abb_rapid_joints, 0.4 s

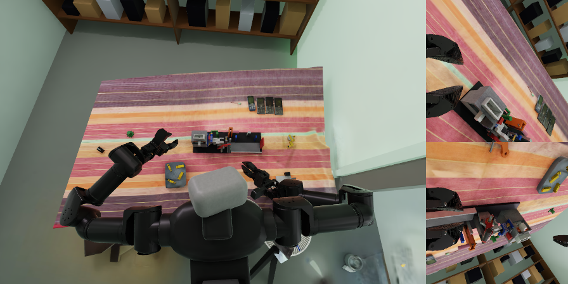R joints -26 -84 93 -130 11 10 -29, 283 -170 116, 69 57 -44, 63 -17 76, 20. L joints -10 71 -16 -134 63 54 3, 439 214 210, 56 -40 -73, -70 -70 -15, 38. Camera 66 0 1286, 30 0 -96, -5 -100 -2
T_ROB_R: MoveAbsJ [-26.0,-83.5,92.7,-130.4,11.2,10.3,-29.0], vmax, fine, tool0;
T_ROB_R: g_MoveTo 19.6;
T_ROB_L: MoveAbsJ [-9.5,71.2,-15.8,-133.8,63.1,53.7,3.0], vmax, fine, tool0;
T_ROB_L: g_MoveTo 38.0;

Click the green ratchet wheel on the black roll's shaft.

T_ROB_R: g_MoveTo 20.2;
T_ROB_L: MoveAbsJ [1.8,77.3,-8.8,-132.9,66.9,45.2,6.5], vmax, fine, tool0;
T_ROB_L: g_MoveTo 39.3;
